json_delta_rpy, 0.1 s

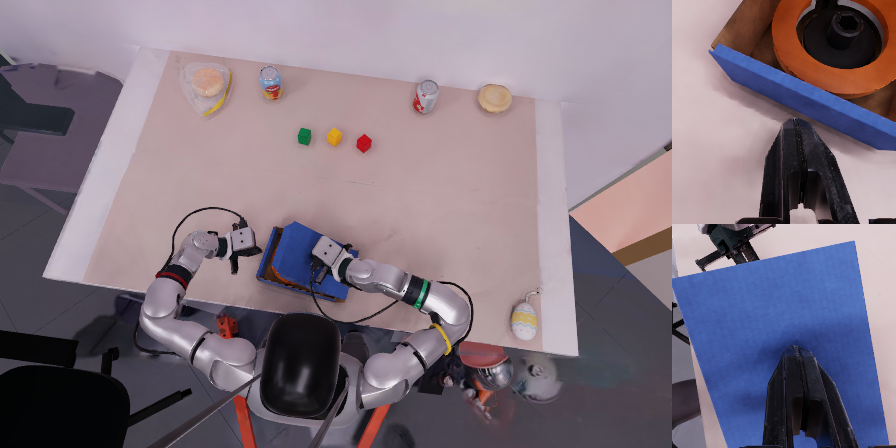R 273 29 120, 35 75 -57, 90 -43 -1, 0. L 297 182 32, 20 -68 -71, -95 -30 1, 0. Camera 2 -39 1057, 36 2 -93, 10 -99 2

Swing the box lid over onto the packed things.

{"right": {"position": {"x": 0.1, "y": -0.5, "z": -0.3}}}
